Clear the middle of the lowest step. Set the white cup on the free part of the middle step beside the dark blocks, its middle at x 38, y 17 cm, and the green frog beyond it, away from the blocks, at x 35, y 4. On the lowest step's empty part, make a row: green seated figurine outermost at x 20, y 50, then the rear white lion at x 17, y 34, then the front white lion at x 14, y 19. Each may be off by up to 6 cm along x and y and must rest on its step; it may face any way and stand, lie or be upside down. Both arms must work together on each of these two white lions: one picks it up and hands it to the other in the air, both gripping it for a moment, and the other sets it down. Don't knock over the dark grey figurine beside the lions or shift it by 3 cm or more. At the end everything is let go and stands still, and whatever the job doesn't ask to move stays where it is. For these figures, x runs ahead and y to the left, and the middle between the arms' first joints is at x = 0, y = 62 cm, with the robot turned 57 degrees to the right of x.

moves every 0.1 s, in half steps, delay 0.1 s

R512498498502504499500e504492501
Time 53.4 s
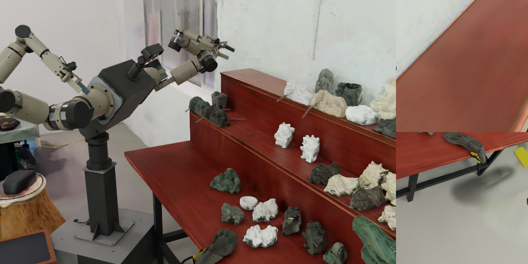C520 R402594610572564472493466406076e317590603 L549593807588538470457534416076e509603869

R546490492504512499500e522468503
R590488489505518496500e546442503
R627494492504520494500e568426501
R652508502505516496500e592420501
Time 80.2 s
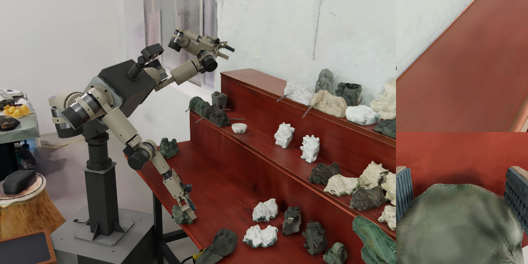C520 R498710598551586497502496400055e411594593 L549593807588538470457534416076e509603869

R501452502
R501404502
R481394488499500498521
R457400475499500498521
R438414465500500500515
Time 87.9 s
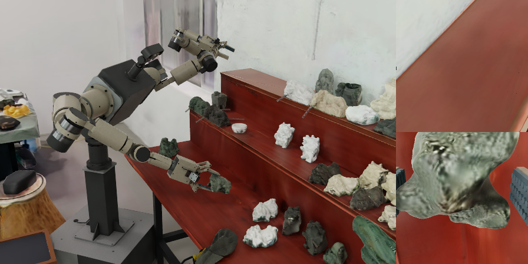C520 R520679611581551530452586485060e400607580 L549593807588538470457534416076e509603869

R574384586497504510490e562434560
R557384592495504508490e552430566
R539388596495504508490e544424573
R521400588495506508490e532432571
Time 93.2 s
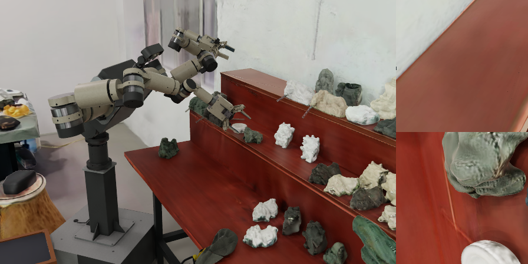C520 R555653688577563513438578489075e438589647 L549593807588538470457534416076e509603869

R431440485e440424475
R432448482e439432480
R441462483e448448485
R462478488500502500500e467470491
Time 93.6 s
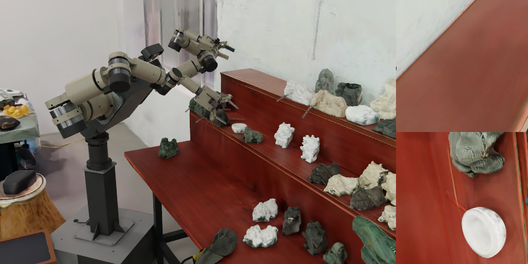C520 R539640685577563513438578489075e426572642 L549593807588538470457534416076e509603869

R487492494e489490498
hold
hold
hold
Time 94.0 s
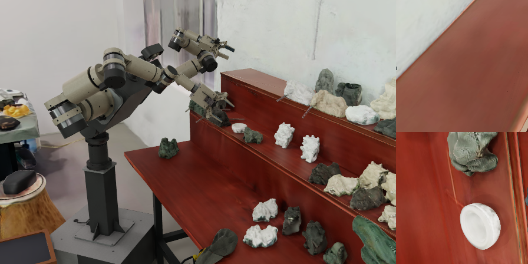C520 R536638684577563513438578490075e422570640 L549593807588538470457534416076e509603869

hold
R510508481496500499500e507508491
R534532430484498497500e523530464
R552562375471494498500e537554438
R549588344463494498500e539568426
R536594353465494502500e531566433
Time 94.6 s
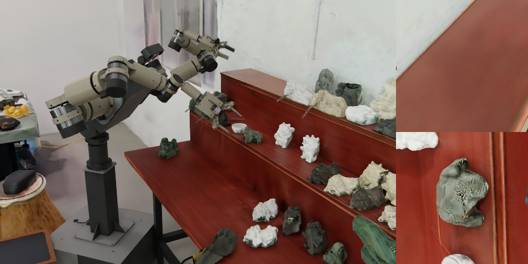C520 R542644669578563507440577478075e426575634 L549593807588538470457534416076e509603869

R518570402476496504500e519548459
R505530462492500501500e507520485
R502506493
hold
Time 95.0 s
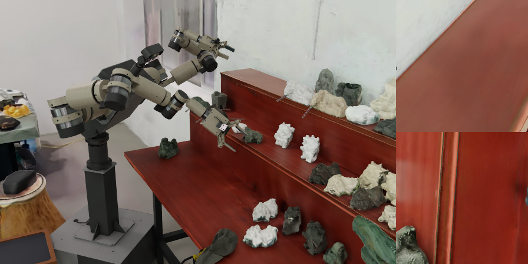C520 R547658648577564498440571463075e431585625 L549593807588538470457534416076e509603869

hold
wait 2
R509506488496500499500e504508501
R531520457486498497500e518530496
R555542418474498493500e531556493
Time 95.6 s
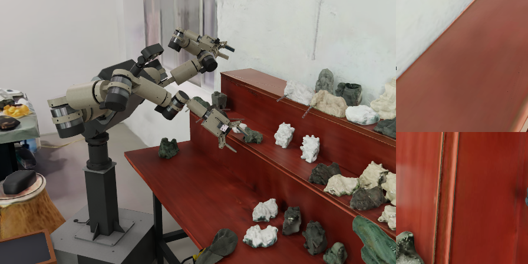C520 R549659645578563496441570460075e432587624 L549593807588538470457534416076e509603869

R565566387461498493500e540580494
R562584373454494496500e540598494
R548596370449492500500e535606496
R530600378446492505500e527606499
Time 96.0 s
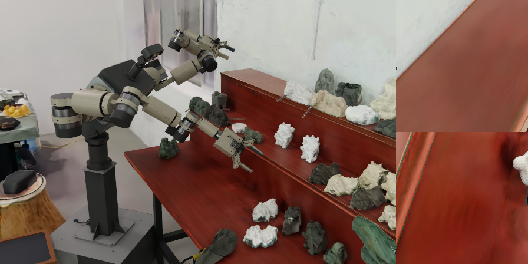C520 R561670624581556483446560442075e439601623 L549593807588538470457534416076e509603869

R515594401450490508500e520598501
R505576426460492508500e511578502
R499548458477496506500e505548502
R499520485492498503500e501518502
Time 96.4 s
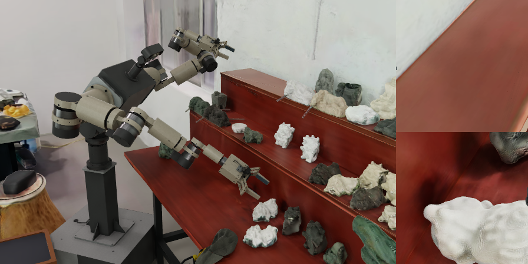C520 R566690602580550468449531420075e443622623 L549593807588538470457534416076e509603869

R499504498
hold
hold
hold
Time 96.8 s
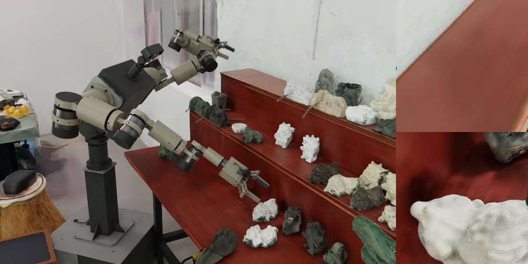C520 R566691601580550468449529419075e443624623 L549593807588538470457534416076e509603869

R505510496502498499460
R511520494502498499460
R512526493503498501460
R513526495503496501477
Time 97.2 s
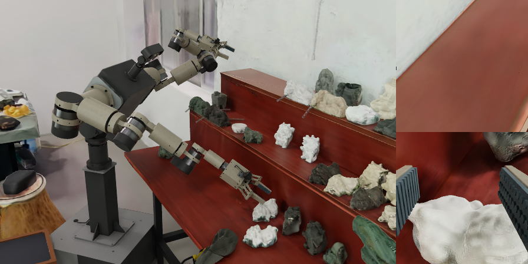C520 R567694600581551469450530419041e443627624 L549593807588538470457534416076e509603869

R512524493503496501492
R506516498
R490506508502502499500
R479500512501502497500
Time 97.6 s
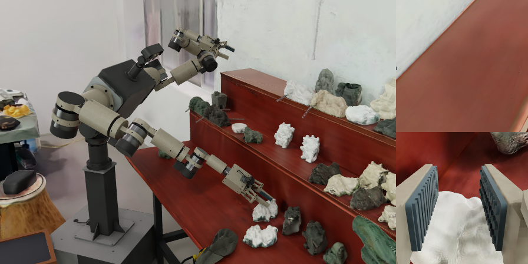C520 R569698599581552471451531419026e444633626 L549593807588538470457534416076e509603869

R476498511501500497500
R476498511503502497500
R474498511
R475500513504502499500
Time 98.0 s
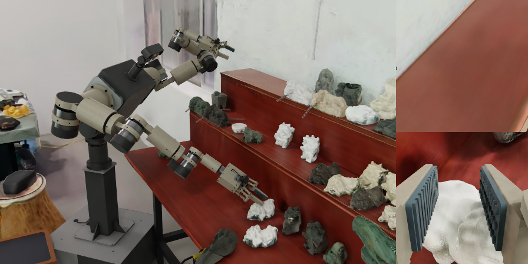C520 R564698602581550471451533420026e442627620 L549593807588538470457534416076e509603869

R479500512503502497500
R479500512503502497500
R477500513504502499500
R477500513504500499500
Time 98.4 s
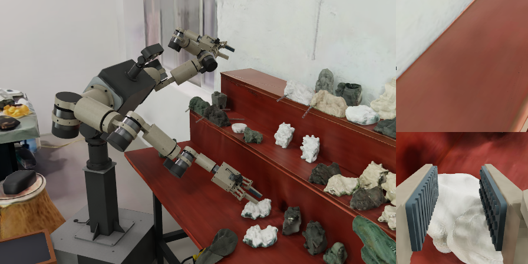C520 R559697604582549471450536421026e440623616 L549593807588538470457534416076e509603869

R477498513503500497500
R479498512503502497500
R483500511
R484500510504502499500
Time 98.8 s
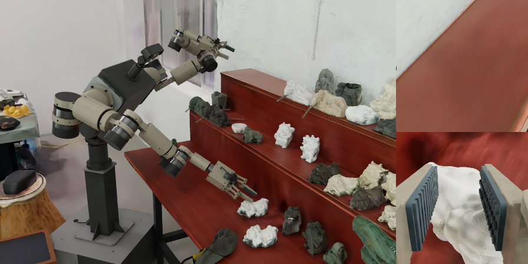C520 R554697607583548471450539422026e438621613 L549593807588538470457534416076e509603869

R484500508
R489500506
R496482501
R500464500
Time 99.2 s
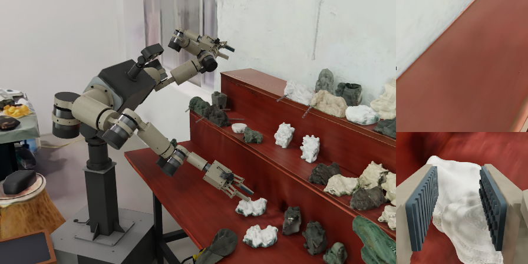C520 R552696609583548471450540423026e437619612 L549593807588538470457534416076e509603869

R502462499499500498540
R500470500499500498540
R500484500500500500539
R500496500500500500521
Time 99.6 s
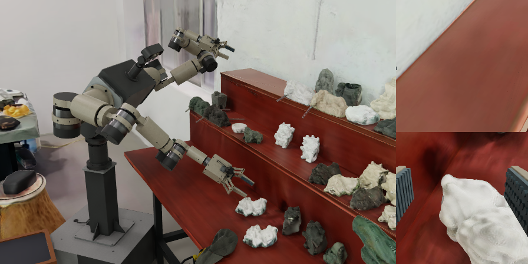C520 R552690609583548471450541424061e437614611 L549593807588538470457534416076e509603869

R500500500500500500508
hold
hold
hold
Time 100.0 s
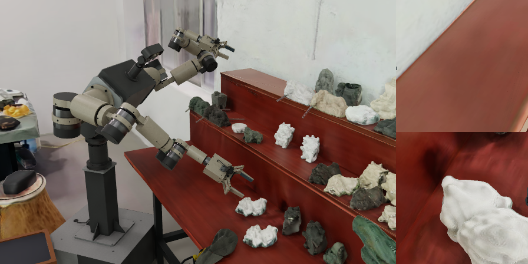C520 R552690609583548471450541424075e436614611 L549593807588538470457534416076e509603869

R501500502496494501500e499500496
R503502508487482505500e493502488
R502506510474470510500e487508477
R498510511464460511500e483510470
R493514509460456513500e479510465
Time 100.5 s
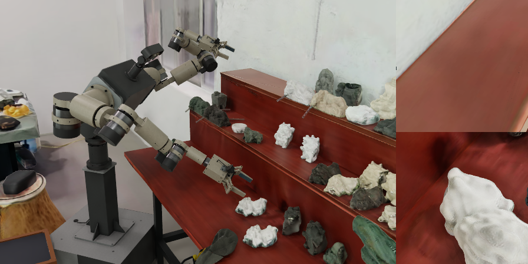C520 R552691611585548479463526411075e435615608 L549593807588538470457534416076e509603869

R486518503456456514500e479510465
R482520498459460511500e478510470
R483518494467468508500e482508475
R488514491481480505500e488504485
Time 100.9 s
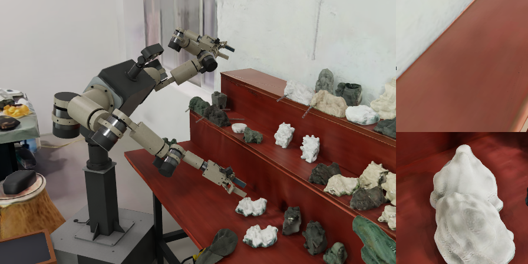C520 R549694612585551491493494400075e431617601 L549593807588538470457534416076e509603869

R494506496492492503500e496500495
hold
hold
hold
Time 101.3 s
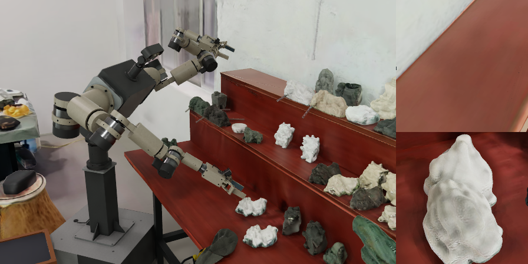C520 R548696611585552493500487401075e429617600 L549593807588538470457534416076e509603869

hold
R508506504e503510503
R524522508501498497500e510540505
R536544506e514572508
R531566493e512588510
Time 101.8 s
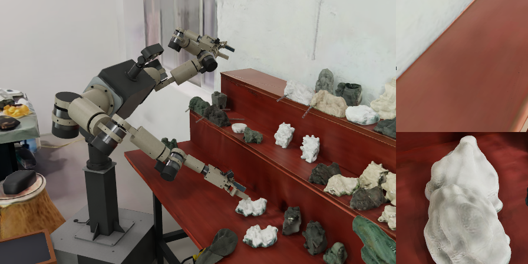C520 R552699612586551494500487401075e431623601 L549593807588538470457534416076e509603869

R515576482501504502500e507582512
R504560482e501556508
R500526494e499524504
R499504498
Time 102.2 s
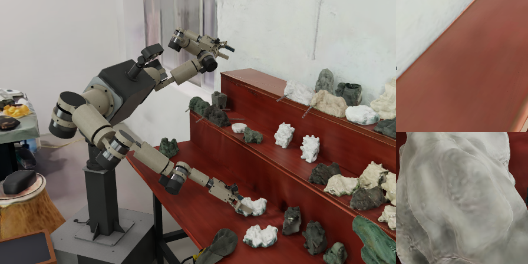C520 R555711609585552493499488401075e432637602 L549593807588538470457534416076e509603869

hold
hold
hold
R501500502500500500460
R501500502500500500460
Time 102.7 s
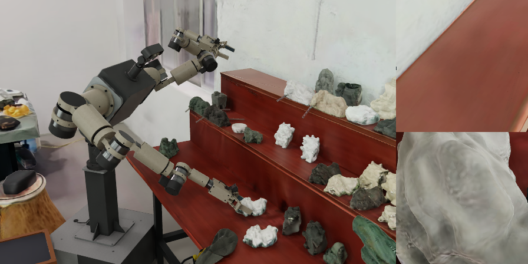C520 R555711609585552493499488401073e432637602 L549593807588538470457534416076e509603869

R500500500501500502460
R500500500501500502460
R500500500500500500460
R500498500
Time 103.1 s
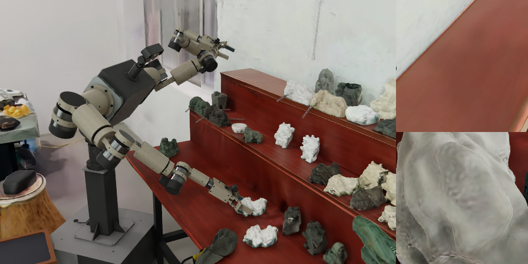C520 R555711609585553493499488401072e432637603 L549593807588538470457534416076e509603869

R498496501
R494482502
R492470501
R485450501
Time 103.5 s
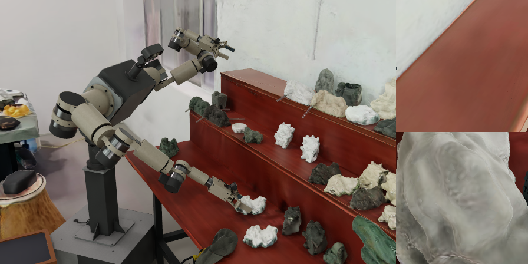C520 R554709609585553493499488401072e432633602 L549593807588538470457534416076e509603869

R480436503
R487460500498500501460
R497490499498500501460
R500500500500500500469
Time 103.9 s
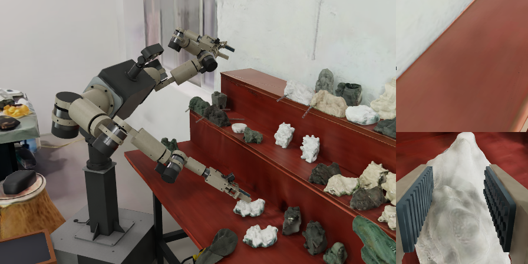C520 R551700610585552492499488401030e431623601 L549593807588538470457534416076e509603869

R500502500500500500473
R498502501500500500473
R498502501500500500474
hold
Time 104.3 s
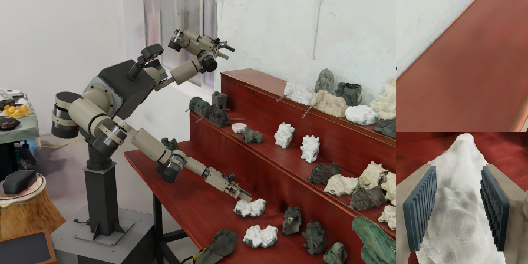C520 R551699610585552492499487401027e431622601 L549593807588538470457534416076e509603869

hold
R498484501501500502540
R500464500501500502540
R501472497500500500540
R499492498500500500527
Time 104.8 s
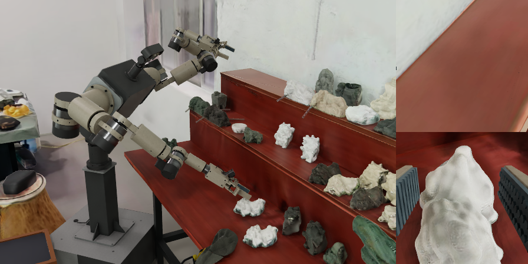C520 R551695610585553492499488401056e431619601 L549593807588538470457534416076e509603869

R498500501500500500512
R500500500500500500505
hold
hold
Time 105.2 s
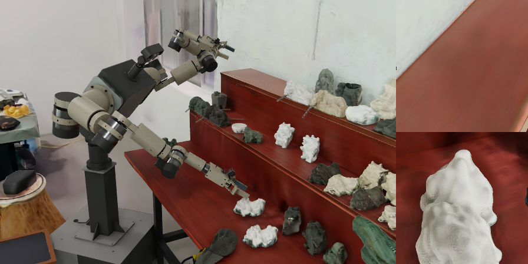C520 R551695610585552492499488401075e431619601 L549593807588538470457534416076e509603869

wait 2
R505508502501498502500e503510501
R517528505500494506500e508532505
R522552503502494510500e515556512
R516572496505496513500e514568514
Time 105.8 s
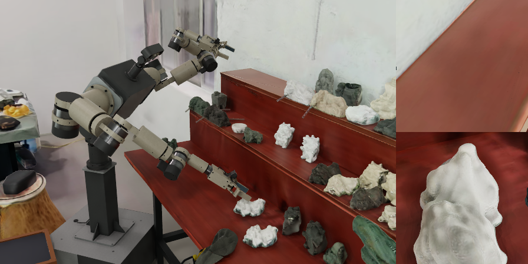C520 R553699610583555495502488401075e432623602 L549593807588538470457534416076e509603869

R501580491507496514500e509564514
R495560491506498511500e505544509
R496524495e504516505
R500504500
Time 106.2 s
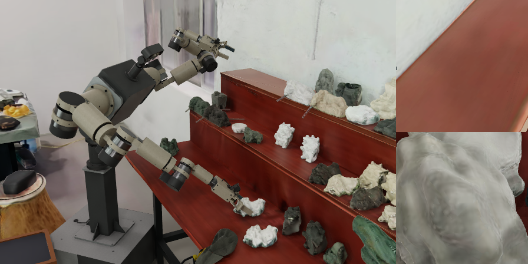C520 R554712609578562499505492400075e433634604 L549593807588538470457534416076e509603869

hold
hold
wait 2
R500500500500500500460
R500500500500500500460
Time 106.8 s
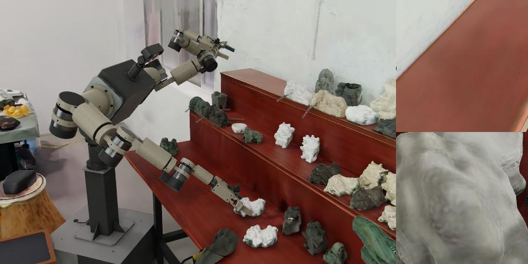C520 R554713609578562499505492400073e434634604 L549593807588538470457534416076e509603869

R500500500500500500460
R500500500500500500460
R500500500500500500460
R500498500
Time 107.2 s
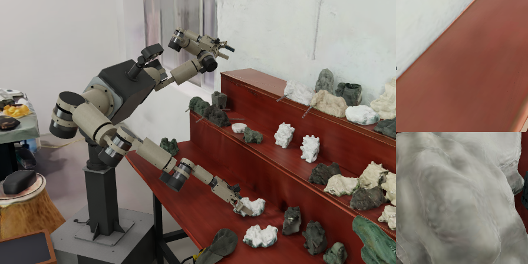C520 R554713609578562499505492400071e434633604 L549593807588538470457534416076e509603869

R498496501
R494482500
R492470501
R485450501
R480436503
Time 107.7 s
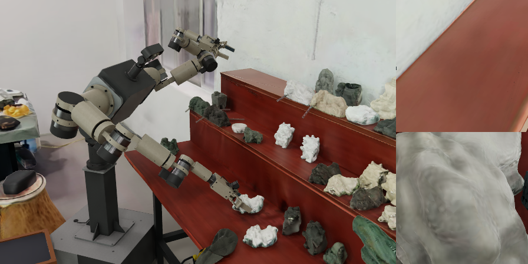C520 R552708609578563499505492400071e433629603 L549593807588538470457534416076e509603869

R489458498
R499488496
hold
hold
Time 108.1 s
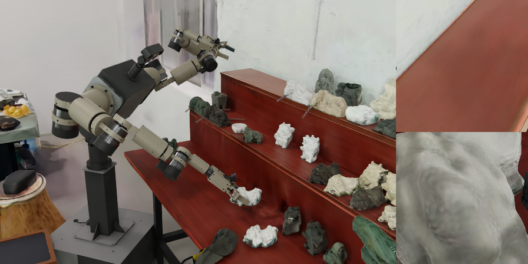C520 R550702610578563499505492400071e431620602 L549593807588538470457534416076e509603869

hold
R501492508e501492504
R498478537502496499490e499482503
R496460570506488498490e496470501
R487444598509484495490e491460499
R475432620509482495490e489448500
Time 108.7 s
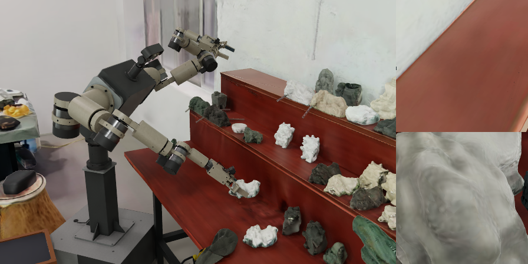C520 R549696621579562505511495401071e431615602 L549593807588538470457534416076e509603869

R461426633509478497490e487438505
R443422642510476498490e481434505
R427424639508476499490e476432504
R413430634507478502490e474436505
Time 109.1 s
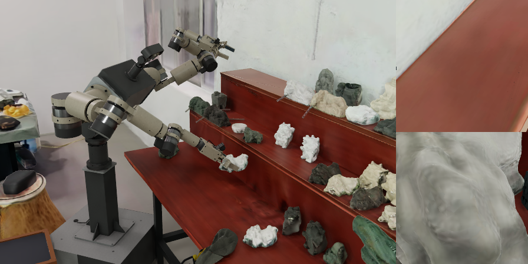C520 R541682646578559521525501403071e428604603 L549593807588538470457534416076e509603869

R404440622507478502490e470438507
R399450607505480502490e471442508
R404460588503484503490e471450508
R417470571504486505490e475460507
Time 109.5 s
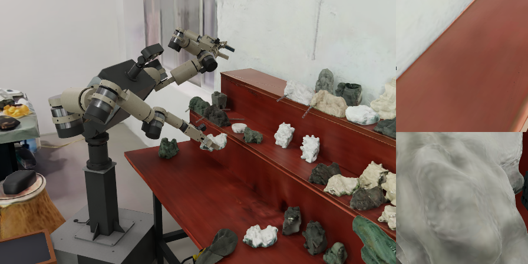C520 R518668676572559537541507409071e422590605 L549593807588538470457534416076e509603869

R437478549501490504490e481470505
R463486526e488482502
R486496509e494494500
hold
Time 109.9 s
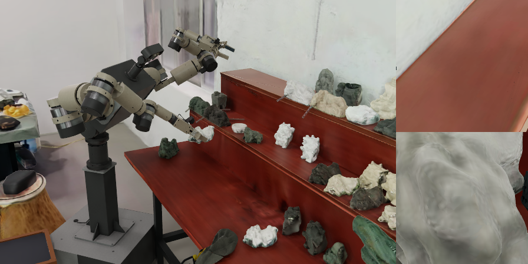C520 R507664685568560542547509412071e418584606 L549593807588538470457534416076e509603869

hold
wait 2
L500494489499502498500e499496496
L498474458498506490500e498486488
L493452417499514481500e496470476
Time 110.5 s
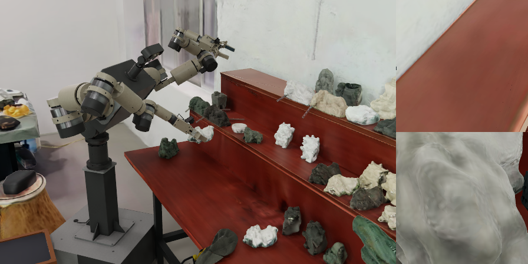C520 R507664685568560542547509412071e418584606 L549591804588536469456534417076e509602868

L485436382500520472500e492458467
L472426359502524465500e487450458
L456426339505530460500e482444451
L440436330508534459500e477444449
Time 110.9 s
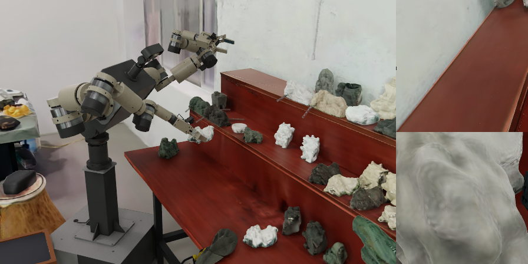C520 R507664685568560542547509412071e418584606 L545579782588519457453543423076e507595862

L426452333515534458500e473444448
L419472342517534460500e469446450
L420494361519532465500e469454456
L429510387519526472500e473464461
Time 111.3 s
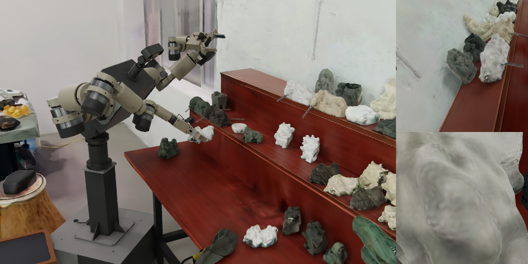C520 R507664685568560542547509412071e418584606 L528568742574497433451567444076e501583850

L445516418515520477500e478474470
L468512454509512488500e486484484
L490504484503504497500e494494494
hold
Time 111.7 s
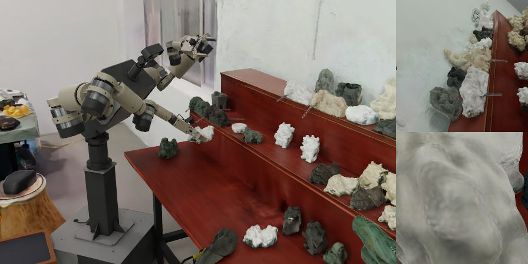C520 R507664685568560542547509412071e418584606 L518570727564495423455578457076e497577845

hold
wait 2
L498510494504500499500e499498496
L495534481514504497500e497496491
L490566461526508497500e492492484
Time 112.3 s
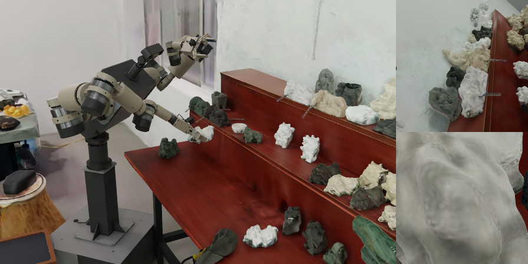C520 R507664685568560542547509412071e418584606 L518573725563496423455579459076e497577844

L486596450537510497500e486486473
L479622444546514498500e481484466
L476642445552518498500e477484461
L472652453554522497500e473482456
